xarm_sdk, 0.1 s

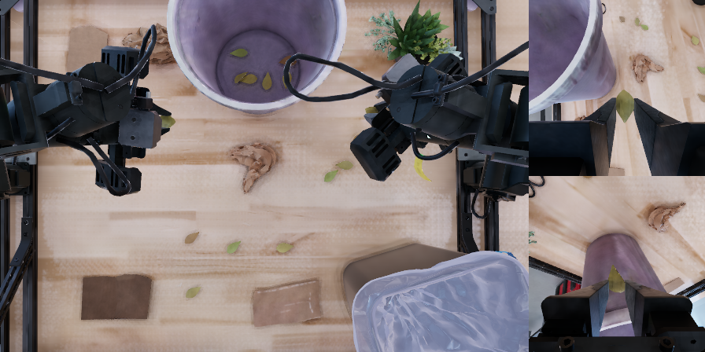R 85 -187 266, 21 39 -89, -69 71 15, 17. L 76 114 263, 12 -52 -85, -97 13 -21, 17. Camera -12 -25 856, 2 -1 -100, -1 -100 1
right.set_servo_cartesian([84.7, -187.5, 266.4, 170.5, 24.9, -140.1])
right.set_gripper_position(179)
left.set_servo_cartesian([76.4, 113.8, 263.3, -166.1, -29.1, -104.2])
left.set_gripper_position(179)

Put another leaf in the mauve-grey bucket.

right.set_servo_cartesian([120.2, -155.5, 296.0, 167.7, 28.8, -142.3])
right.set_gripper_position(0)
left.set_servo_cartesian([114.4, 84.5, 293.6, -163.3, -33.8, -101.7])
left.set_gripper_position(0)
